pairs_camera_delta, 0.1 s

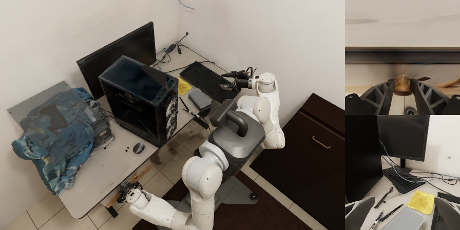R 298 -205 1264, -93 -12 35, 30 -79 53, 82. L -288 428 1228, -48 1 88, 70 -59 39, 22. Camera 1194, 1 -56 -83

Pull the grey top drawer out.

L: position x=+5 y=+7 z=+4 rotation rx=-0.5 ry=+0.3 rz=-0.2 grip=-11
